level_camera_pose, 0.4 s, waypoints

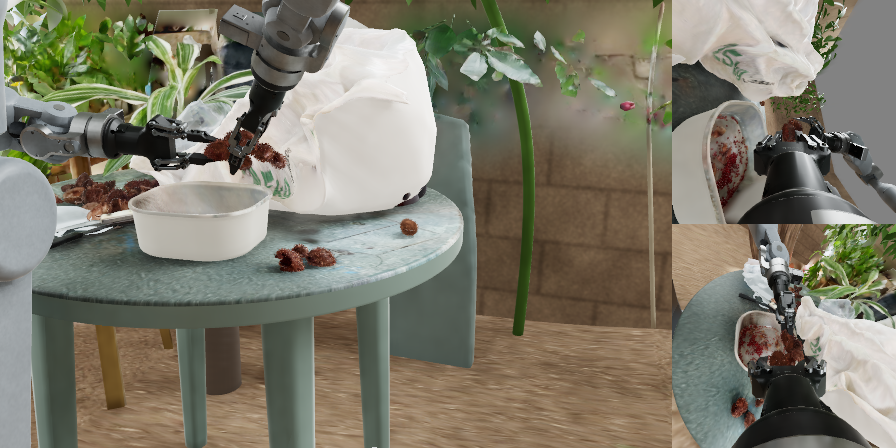R -146 207 1071, -34 75 56, 34 -46 82, 84. L -192 204 1100, 98 7 -19, 2 -98 -22, 29. Camera 359, 0 29 96, 100 0 0
R464552518466575556534454582084 L452551525598507481502402478029

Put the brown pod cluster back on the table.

R464552518466575556534454582043 L452551525598507481502402478000
